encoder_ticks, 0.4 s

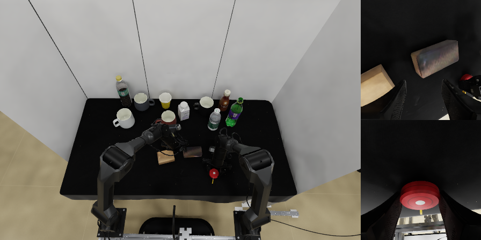R joints 22 117 -61 14 62 24, 224 -171 18, -43 7 -90, -21 -98 2, 51. L joints -33 115 -80 -29 48 -8, 325 9 82, -3 -43 -90, -11 -89 43, 50. Camera -98 15 1064, 52 0 -85, 3 -100 2
2302,3379,1353,2204,2756,2325,51,1669,3356,1142,1722,2590,1960,50

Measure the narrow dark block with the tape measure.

2283,3317,1308,2276,2814,2507,30,1673,3342,1134,1712,2577,1351,50
